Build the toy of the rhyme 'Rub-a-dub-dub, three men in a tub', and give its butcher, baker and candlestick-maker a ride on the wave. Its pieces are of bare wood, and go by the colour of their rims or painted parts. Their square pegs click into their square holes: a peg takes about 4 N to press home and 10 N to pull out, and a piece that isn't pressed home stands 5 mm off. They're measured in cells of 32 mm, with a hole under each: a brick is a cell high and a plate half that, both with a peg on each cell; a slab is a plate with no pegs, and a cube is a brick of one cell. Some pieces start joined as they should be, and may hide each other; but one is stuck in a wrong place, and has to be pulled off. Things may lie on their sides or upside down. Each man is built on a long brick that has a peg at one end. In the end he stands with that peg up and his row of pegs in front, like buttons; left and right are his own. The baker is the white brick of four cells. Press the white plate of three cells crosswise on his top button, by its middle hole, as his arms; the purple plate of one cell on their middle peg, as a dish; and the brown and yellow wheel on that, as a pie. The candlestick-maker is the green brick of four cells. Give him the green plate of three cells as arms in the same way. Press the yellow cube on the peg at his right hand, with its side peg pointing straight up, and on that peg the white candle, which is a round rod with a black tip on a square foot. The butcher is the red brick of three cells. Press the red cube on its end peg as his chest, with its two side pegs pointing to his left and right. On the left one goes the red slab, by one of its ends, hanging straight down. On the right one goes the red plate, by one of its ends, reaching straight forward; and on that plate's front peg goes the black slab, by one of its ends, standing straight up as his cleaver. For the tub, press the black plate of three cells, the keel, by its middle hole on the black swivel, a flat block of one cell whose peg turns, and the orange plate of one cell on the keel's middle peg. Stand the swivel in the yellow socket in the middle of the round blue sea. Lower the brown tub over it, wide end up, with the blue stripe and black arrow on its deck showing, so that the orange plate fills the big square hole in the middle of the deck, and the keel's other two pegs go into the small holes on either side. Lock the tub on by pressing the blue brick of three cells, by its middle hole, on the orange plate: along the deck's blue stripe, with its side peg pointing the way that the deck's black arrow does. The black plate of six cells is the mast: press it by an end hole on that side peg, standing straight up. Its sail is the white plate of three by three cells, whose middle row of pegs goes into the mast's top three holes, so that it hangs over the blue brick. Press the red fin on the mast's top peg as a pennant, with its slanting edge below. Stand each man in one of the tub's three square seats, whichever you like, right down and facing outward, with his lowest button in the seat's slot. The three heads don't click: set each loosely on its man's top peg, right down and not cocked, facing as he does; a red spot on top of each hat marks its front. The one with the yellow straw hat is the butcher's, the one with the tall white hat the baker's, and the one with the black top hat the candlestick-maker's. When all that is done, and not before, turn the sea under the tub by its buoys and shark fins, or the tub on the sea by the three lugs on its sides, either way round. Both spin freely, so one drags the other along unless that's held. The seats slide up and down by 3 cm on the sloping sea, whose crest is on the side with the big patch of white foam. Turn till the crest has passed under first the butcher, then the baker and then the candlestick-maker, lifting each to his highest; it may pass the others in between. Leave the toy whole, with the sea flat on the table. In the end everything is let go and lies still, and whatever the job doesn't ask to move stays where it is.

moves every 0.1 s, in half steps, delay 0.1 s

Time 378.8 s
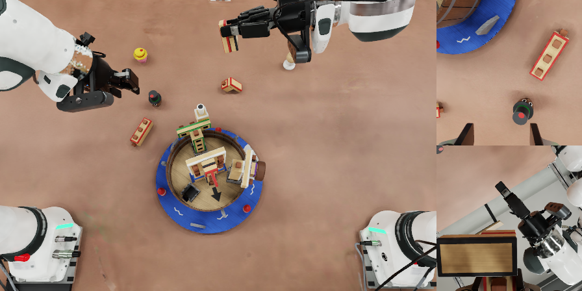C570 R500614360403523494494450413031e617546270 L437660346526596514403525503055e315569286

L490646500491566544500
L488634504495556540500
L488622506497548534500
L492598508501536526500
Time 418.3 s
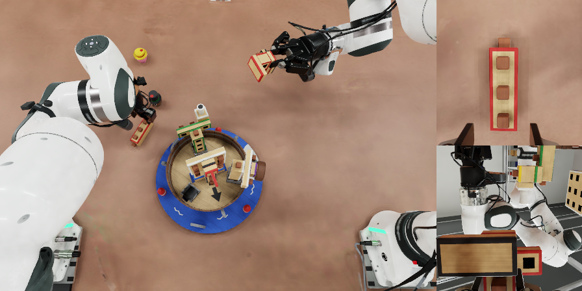C570 R531644363412479458542503409031e608575312 L434699345500600500411500545055e427572243

L496546500
L496542504e524526512
L494540506e526530511
L494536510
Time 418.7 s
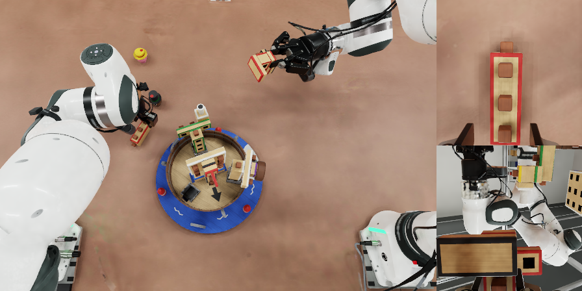C570 R531644363412479458542503409031e608575312 L435704344500600499410501544055e428572245

L494534514
L492532516504504504500
L492530518504504504500
L494528520504506504500
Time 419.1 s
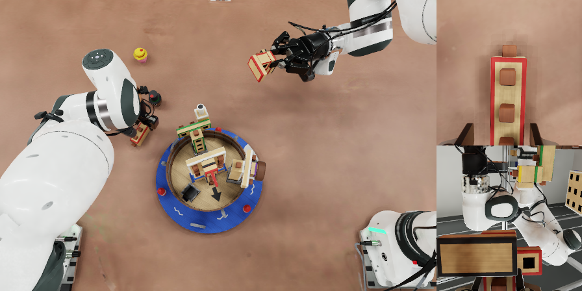C570 R531644363412479458542503409031e608575312 L435708343502600498410502543055e429573247

L492528520504506504500
L492528522504506504500
L492528524504506506500
L492524524504506506500
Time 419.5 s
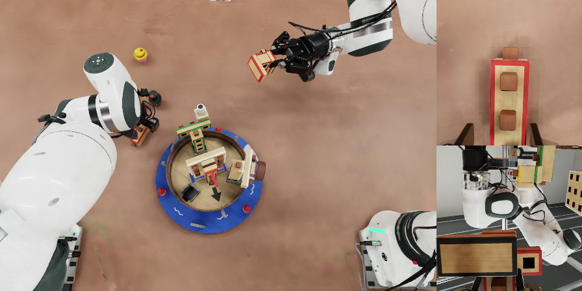C570 R531644363412479458542503409031e608575312 L435710342502600498410503543055e429574248

L493520526504506506500
L495516526504506506500
L494514524504506506500
L494512524504506506500
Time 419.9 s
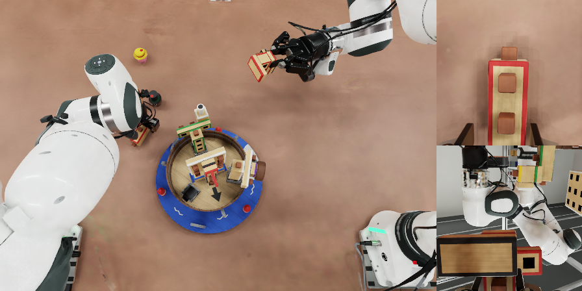C570 R531644363412479458542503409031e608575312 L435711342502600498410503543055e430575248

L492512522504506506500
L490512520504504506500
L488512516502502506500
L488510508
